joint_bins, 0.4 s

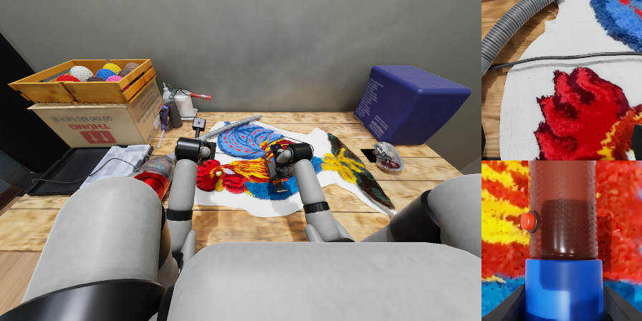R joints 4 -1 -13 -117 2 90 5, 517 -95 73, 39 8 -92, 19 -98 -1, 44. L joints 7 11 -2 -136 -5 77 -2, 564 230 189, 76 13 -64, 0 -98 -19, 89. Torso joints 630. Base. Camera 66 59 627, 70 0 -71, 0 -100 0

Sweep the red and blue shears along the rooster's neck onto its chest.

145 155 133 101 156 125 143 0 128 128 128 128 128 128 128 253 128 128 128 128
